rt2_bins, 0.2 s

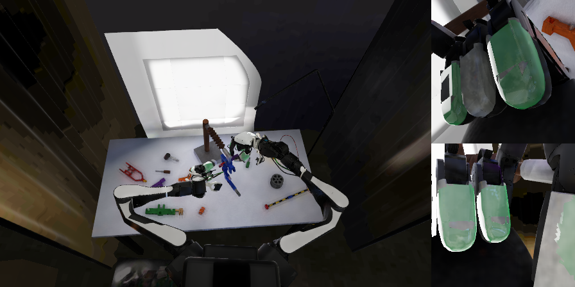R 431 -27 274, -46 77 -43, -85 -52 -2, 17, tips 45 98 72, 49 54 77, 24 79 11, 36 79 -5, 51 78 -21. L 420 69 240, 87 -50 2, 28 46 -85, 0, tips 22 -88 63, 22 -60 66, 16 -78 7, 32 -76 -5, 50 -74 -17. Camera -192 45 1306, 56 2 -83, 3 -100 0

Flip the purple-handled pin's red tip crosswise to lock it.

0 128 128 128 128 128 128 255 128 128 128 128 128 128 128 128 128 128 128 128 128 128 128 125 121 135 103 139 138 255 128 128 128 128 128 128 128 128 128 128 128 128 128 128 128
